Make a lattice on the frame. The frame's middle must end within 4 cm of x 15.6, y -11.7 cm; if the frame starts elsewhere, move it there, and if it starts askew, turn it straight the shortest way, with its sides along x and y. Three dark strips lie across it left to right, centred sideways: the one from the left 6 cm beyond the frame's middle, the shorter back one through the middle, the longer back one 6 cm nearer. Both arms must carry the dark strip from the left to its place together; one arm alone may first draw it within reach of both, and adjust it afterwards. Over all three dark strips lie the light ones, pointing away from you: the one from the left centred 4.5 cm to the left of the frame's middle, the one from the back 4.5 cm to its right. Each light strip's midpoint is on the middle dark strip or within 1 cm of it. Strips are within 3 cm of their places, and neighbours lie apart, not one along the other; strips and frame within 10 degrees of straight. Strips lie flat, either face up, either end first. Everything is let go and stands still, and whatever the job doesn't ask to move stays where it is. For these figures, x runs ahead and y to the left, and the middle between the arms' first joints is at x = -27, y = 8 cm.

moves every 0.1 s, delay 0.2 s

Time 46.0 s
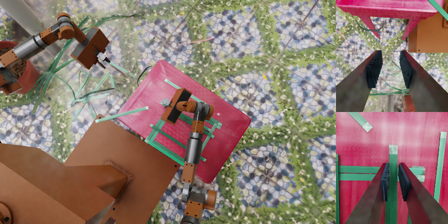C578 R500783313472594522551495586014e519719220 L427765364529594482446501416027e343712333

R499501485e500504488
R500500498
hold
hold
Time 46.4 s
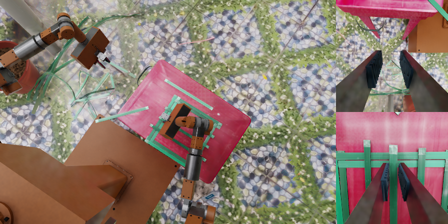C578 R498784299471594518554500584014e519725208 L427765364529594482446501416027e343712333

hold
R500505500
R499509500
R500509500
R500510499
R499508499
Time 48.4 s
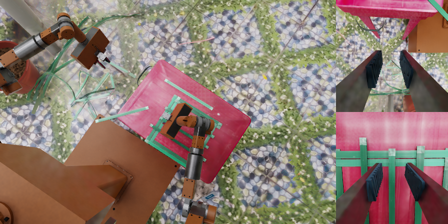C578 R501784300471594518554500584035e520724209 L427765364529594482446501416027e343712333

R508494505
R502499502
hold
hold
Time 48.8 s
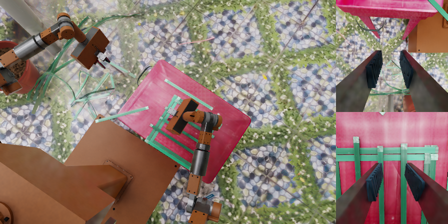C578 R506779304472594519554500584035e524722213 L427765364529594482446501416027e343712333

hold
R503500502e501499502
R513503509499501498500e503495509
R525505518499502497500e507490519
R534506524499501496500e510485525
R540506526498501495500e511480531
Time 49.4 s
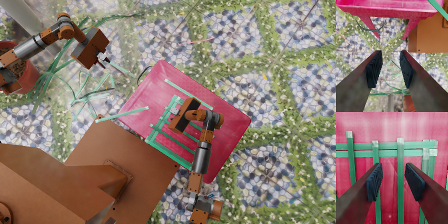C578 R511781306474595517555500584035e525720216 L427765364529594482446501416027e343712333

R542504526497501496500e512476534
R542502525497501496500e512473535
R539499521497501496500e511472532
R534498516497500496500e510473528
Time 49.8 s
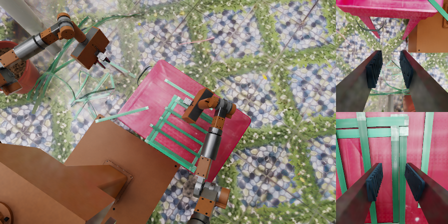C578 R528784316480597514556499583035e530711228 L427765364529594482446501416027e343712333

R528497513498499497500e508475524
R520496509498499498500e505480518
R511497505e503488511
R503498502e501495504
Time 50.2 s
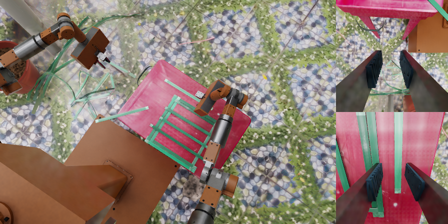C578 R542784322485598510556500583035e534701239 L427765364529594482446501416027e343712333

hold
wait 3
R500506501
R499512501500498500500
R499508500
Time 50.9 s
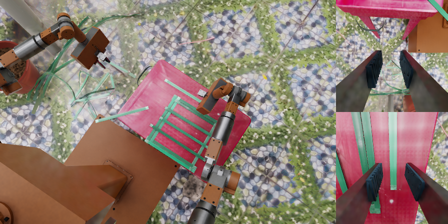C578 R544783323486598510556500583035e534698241 L427765364529594482446501416027e343712333

R499508500
R500512501
R500509500
R500504500
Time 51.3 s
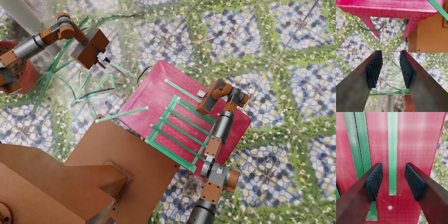C578 R544788324486599510554500584035e533697243 L427765364529594482446501416027e343712333

R500504500
R500502500500500500465
R500500500500500500465
R500500500500500500476
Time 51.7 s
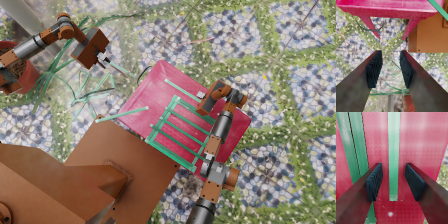C578 R544790323486599509554500584030e533696244 L427765364529594482446501416027e343712333

R500500500500500500487
R500500500500500500487
R500500500500500500487
R500494500
R500488500
R497486491500507500490
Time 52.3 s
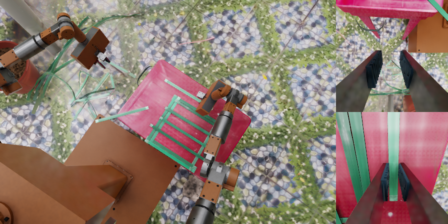C578 R544790324486599509554500584013e533697243 L427765364529594482446501416027e343712333

R493484481500514500490
R492486477500515499490
R493486478500515499490
R493488481500516500490
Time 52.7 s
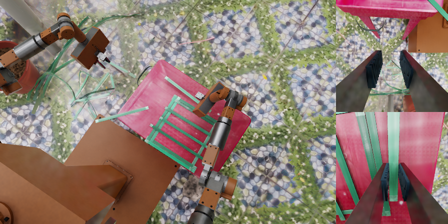C578 R541783319487599511565500576014e532705235 L427765364529594482446501416027e343712333

R495490484500516500490
R497495491500508500490
R499500498
hold
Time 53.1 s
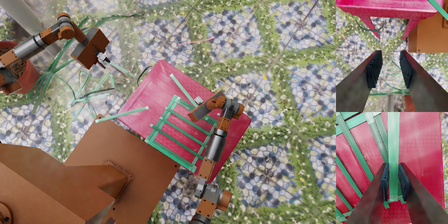C578 R538778312490599513580500560014e530713225 L427765364529594482446501416027e343712333

hold
R497501498501501500490e497503497
R488505494501506500490e487510491
R476509488501512501490e474517484
R467511482501518502490e462523476
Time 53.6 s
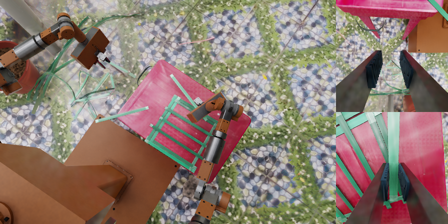C578 R537778310491599514582499557014e528715223 L427765364529594482446501416027e343712333

R465511474501524502490e452525469
R467509465502529502490e444524462
R473508456501533503490e440520458
R481507449500536503490e439513457
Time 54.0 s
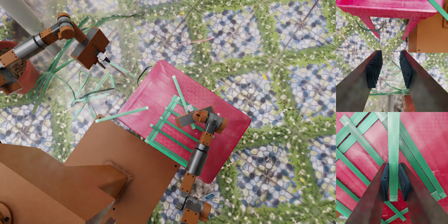C578 R525782302495598519596499528014e511724212 L427765364529594482446501416027e343712333

R489504443499537502490e441507458
R495502440498535501490e447501461
R498501444497530500490e456497468
R500501455497523500490e467496476
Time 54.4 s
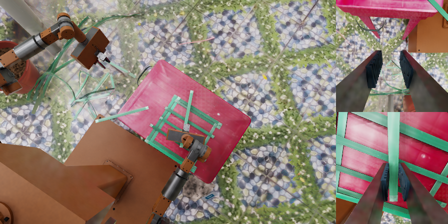C578 R519784279504598520596501473014e487729195 L427765364529594482446501416027e343712333

R500500472499513500490e480497486
R499500489500505500490e492499494
R499500498
hold
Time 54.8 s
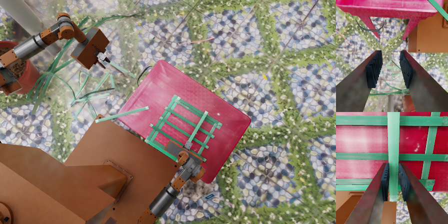C578 R519784263510598515585500447014e474728186 L427765364529594482446501416027e343712333

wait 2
R500504500
R500507500
R500507500
R500508500
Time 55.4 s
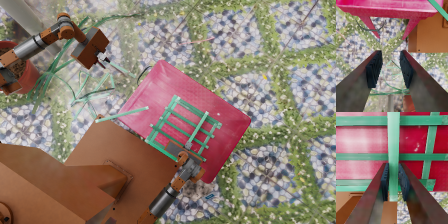C578 R519785263510598515584500446014e474728186 L427765364529594482446501416027e343712333

R500507500
R500505499
R500502500500500500522
R500501500500500500522
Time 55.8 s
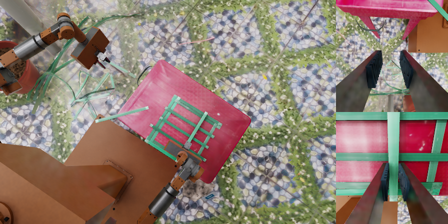C578 R519787264510598515584500446014e474728185 L427765364529594482446501416027e343712333

R500500500500500500517
hold
hold
hold
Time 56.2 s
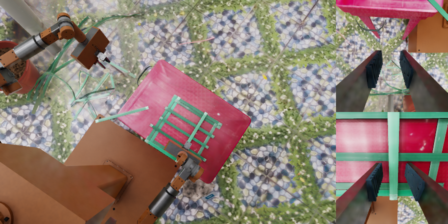C578 R519788264510598515584500446035e474728185 L427765364529594482446501416027e343712333

hold
R500494500
R500488500
R497485510500507500500
R493484519500513500500
R491485521500515500500
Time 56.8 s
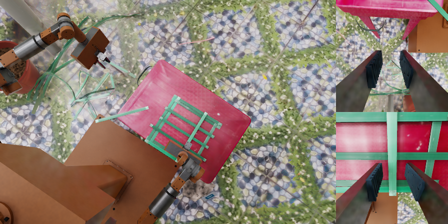C578 R519785263510598514583499444035e473727187 L427765364529594482446501416027e343712333

R493488517500515500500
R496493510501508501500
R499498503
hold
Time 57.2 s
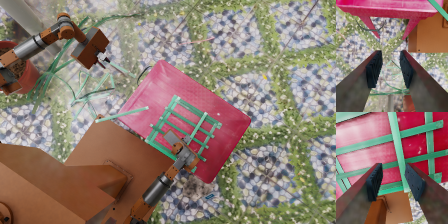C578 R517779271513598512569500428035e468724196 L427765364529594482446501416027e343712333

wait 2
R498500503e500500501
R492501510501501501500e501499504
R484501520502502503500e502499509
R475501528502502505500e503498514
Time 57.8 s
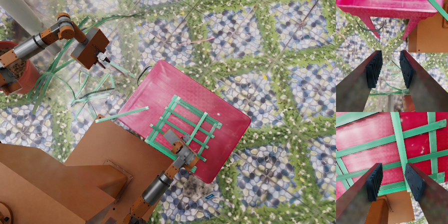C578 R516779272512598512568501427035e468724198 L427765364529594482446501416027e343712333

R468500535502503506500e504497517
R463499539502504506500e505496520
R459499540502505506500e506495522
R455498539501505507500e506494524
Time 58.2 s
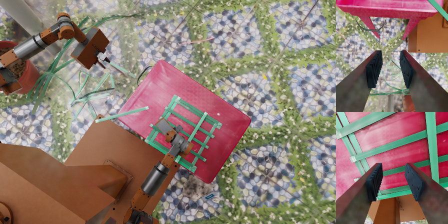C578 R504780285505599515564508424035e470723204 L427765364529594482446501416027e343712333

R453498536500505506500e506492526
R454499533498507505500e506491527
R456499528497507504500e507490528
R460499523497507503500e507489526
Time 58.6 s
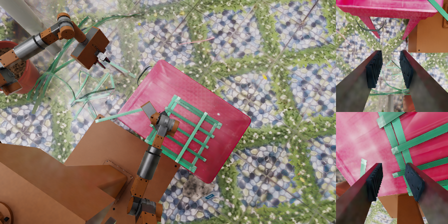C578 R484780301497599515555514418035e472720214 L427765364529594482446501416027e343712333

R465501518496508502500e506489526
R470503513495508500500e506488525
R476504509495508499500e506488523
R482504506495509498500e505488521
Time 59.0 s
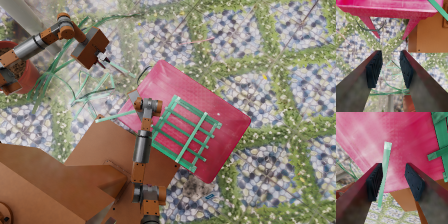C578 R467781310494599510543511410035e475716225 L427765364529594482446501416027e343712333

R488504504495508497500e504488519
R492504503496507497500e503490516
R496503502497506497500e503492512
R498502501498505498500e502494508
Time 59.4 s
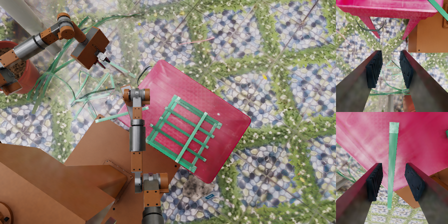C578 R460783312498600503531503405035e477711233 L427765364529594482446501416027e343712333

R499501500499503499500e501497504
Re501499501
hold
hold
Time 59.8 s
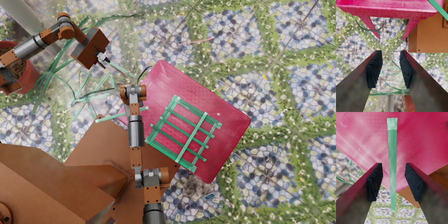C578 R459784312500600500525500403035e478709236 L427765364529594482446501416027e343712333

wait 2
R500506500
R500512501
R500509500
R500509499
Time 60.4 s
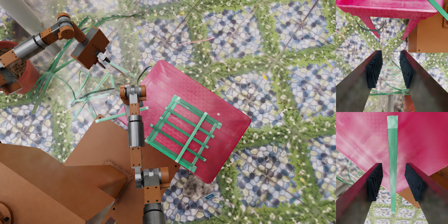C578 R459786312500600500525500403035e478709237 L427765364529594482446501416027e343712333

R500512500
R500508500
R500504499
R500504499e507501502
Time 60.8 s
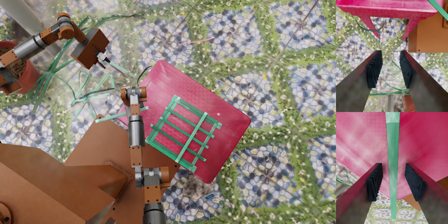C578 R459790312500600500525500403035e479708237 L427765364529594482446501416027e343712333

R500503500500499500465e507500502
R503501501500499499465
R501500500500500500476
R500500500500500500487
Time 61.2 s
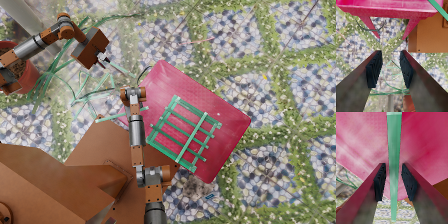C578 R458791312500600500525500403019e480708238 L427765364529594482446501416027e343712333

R500500500500500500487
R500499500500500500487
R500494500
R500488500
R510485499500493500490
R520484498500486500490
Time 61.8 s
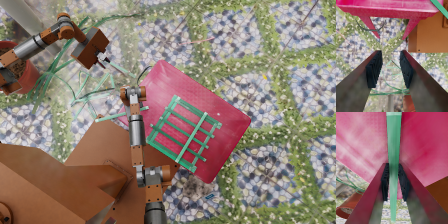C578 R458789312500600500526500403014e481709237 L427765364529594482446501416027e343712333

R521487498501485500490
R517490499501485500490
R509495499500492500490
R503499500
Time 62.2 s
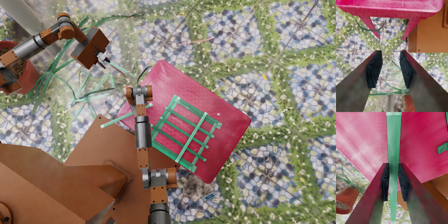C578 R465783312500600500544500410014e485711236 L427765364529594482446501416027e343712333

hold
hold
R506501500500498500490e504501500
R522504499500494500490e517503499
R543507498500489499490e532506497
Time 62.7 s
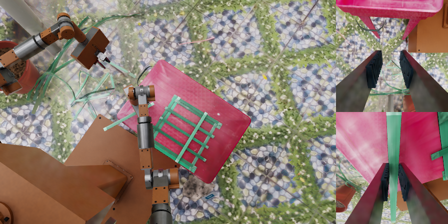C578 R467782311500600500549500413014e488712235 L427765364529594482446501416027e343712333

R560508497500486499490e544506495
R570507494500483499490e552505492
R574504492500482499490e555503489
R572501490500483499490e553501488
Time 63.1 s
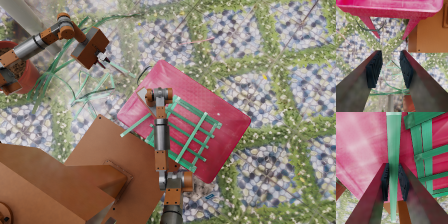C578 R486785310500600500565500424013e502714233 L427765364529594482446501416027e343712333

R564498489500485499490e547499487
R549498489500488499490e536498489
R530498493500493500490e522498493
R512499497e508499498
